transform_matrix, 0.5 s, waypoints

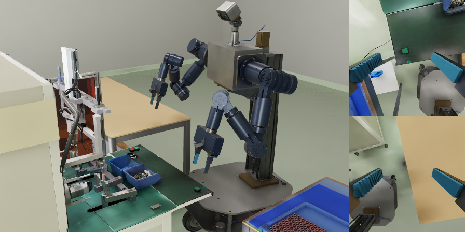R 379 -423 120, 30 2 -95, -1 -100 -2, 92. L 465 438 117, 29 2 -96, 5 -100 0, 92. Base. Camera 1152 1843 917, -35 -87 -34, -93 37 0
right matrix: 0.953 -0.005 0.304 0.379 -0.011 -1.000 0.017 -0.423 0.304 -0.020 -0.953 0.120; gripper: 0.092
left matrix: 0.957 0.053 0.286 0.465 0.050 -0.999 0.018 0.438 0.287 -0.003 -0.958 0.117; gripper: 0.092
base: 0.000 0.000 0.000

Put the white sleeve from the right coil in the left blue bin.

right matrix: 0.953 -0.005 0.304 0.379 -0.011 -1.000 0.018 -0.423 0.304 -0.020 -0.952 0.120
base: 0.023 -0.009 -0.024
